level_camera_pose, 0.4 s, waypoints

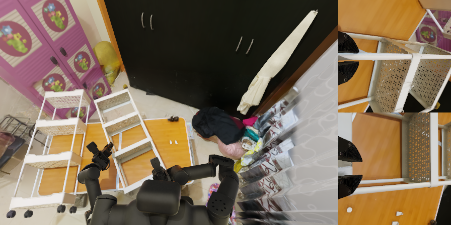R -75 1198 244, -22 87 44, 90 0 44, 23. L -443 1259 441, -5 67 74, 82 -39 41, 14. Camera 1446, 0 87 50, 100 0 0
R481800311478587544590500544023 L389815360495567574582461541014

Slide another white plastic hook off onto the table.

R480800309478587544590500544023 L389815360495567574582461541000
